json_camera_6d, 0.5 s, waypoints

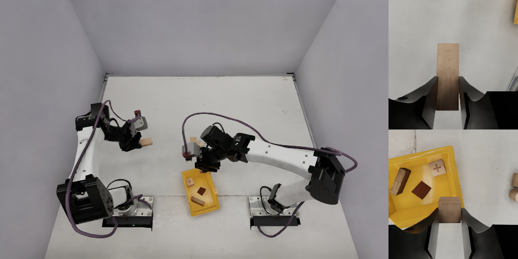R 43 154 876, -58 44 69, -6 -86 51, 30. L -231 53 886, 65 13 75, 38 80 -47, 30. Camera 963, 0 -50 -87
{"right": {"position": [0.043, 0.154, 0.876], "rotation": [-0.815, -0.252, -0.522, -0.059, -0.860, 0.508], "gripper": 0.030}, "left": {"position": [-0.231, 0.053, 0.886], "rotation": [0.654, -0.592, -0.470, 0.382, 0.796, -0.470], "gripper": 0.030}}

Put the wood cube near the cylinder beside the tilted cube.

{"right": {"position": [0.072, 0.054, 0.986], "rotation": [-0.811, -0.297, -0.504, 0.010, -0.868, 0.497], "gripper": 0.000}, "left": {"position": [-0.231, 0.053, 0.886], "rotation": [0.654, -0.592, -0.470, 0.382, 0.796, -0.470], "gripper": 0.000}}
